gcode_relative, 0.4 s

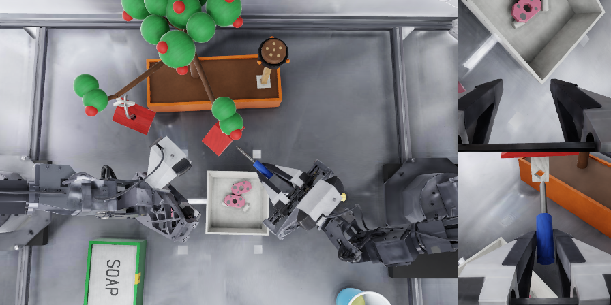R 58 -84 173, 62 70 -35, 75 -66 0, 13. L -11 59 126, -8 -53 -85, -60 -65 46, 39. Camera -6 -5 883, 14 -2 -99, 0 -100 2

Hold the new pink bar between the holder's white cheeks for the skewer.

T1 G91 G1 X0.0 Y0.0 Z0.0 A0.0 B0.0 C0.0 S0.6
T2 G91 G1 X-2.2 Y27.4 Z9.1 A18.9 B-0.2 C9.6 S39.9
